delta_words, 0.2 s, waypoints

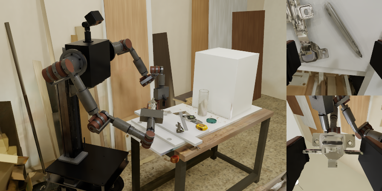R 60 677 1640, 7 -21 97, -99 -10 5, 52. L 141 799 1955, 0 99 -13, -64 -10 -76, 71. Camera 887, 0 34 94, 100 0 0

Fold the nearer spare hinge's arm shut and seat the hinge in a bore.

R right 0 close 5 L right 6 down 6 away 40 tipaway 6 ccw 7 open 1
